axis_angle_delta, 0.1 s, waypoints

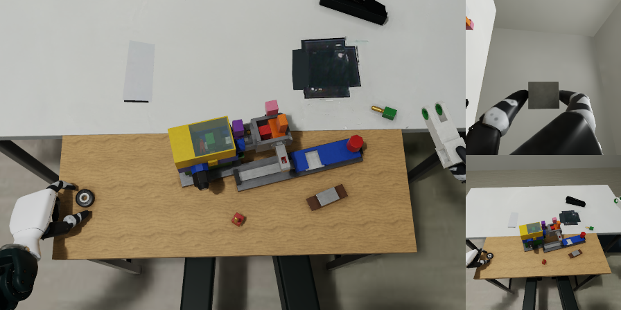R 391 -272 354, 65 75 9, -13 -1 99, 31, tips 8 70 188, 24 122 187, 7 87 132, -14 98 127, -34 112 121. L 380 364 18, 40 -59 -70, 85 53 5, 51, tips 9 92 188, -1 146 196, 15 94 146, 37 102 140, 57 114 131. Camera 180 39 1017, 29 0 -96, 1 -100 0

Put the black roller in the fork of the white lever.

right position: 0.1 -0.1 0.0; rotation: -0.13 -0.99 -0.02 0.4; gripper: 0.0; index: 0.0 0.0 0.0; ring: 0.0 0.0 0.0
left position: 0.4 -0.4 -0.5; rotation: 0.70 0.30 0.65 0.7; gripper: 5.7; thumb: 0.0 0.1 0.0; index: 0.0 -0.1 0.0
